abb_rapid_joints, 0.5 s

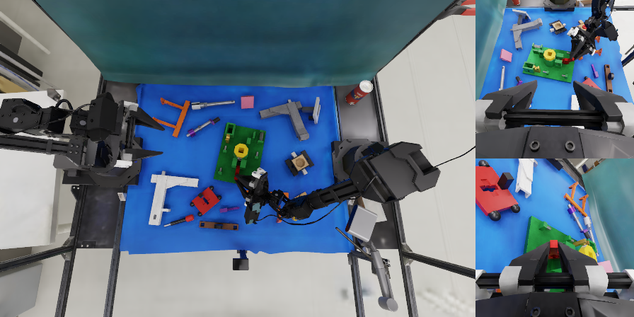R joints 29 27 31 76 -59 -80, -67 -1 72, 51 78 -36, 70 -13 71, 12. L joints 0 -52 47 0 40 0, 3 208 301, 2 -82 -58, -100 -2 -1, 58. Camera -147 15 801, 21 -2 -98, 2 -100 2
T_ROB_R: MoveAbsJ [29.4,27.4,30.6,76.4,-58.7,-80.1], vmax, fine, tool0;
T_ROB_R: g_MoveTo 11.5;
T_ROB_L: MoveAbsJ [0.5,-52.1,46.9,-0.3,39.7,0.2], vmax, fine, tool0;
T_ROB_L: g_MoveTo 57.6;

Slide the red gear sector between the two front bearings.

T_ROB_R: MoveAbsJ [28.8,27.2,30.3,76.3,-58.5,-80.3], vmax, fine, tool0;
T_ROB_R: g_MoveTo 0.0;
T_ROB_L: g_MoveTo 56.7;
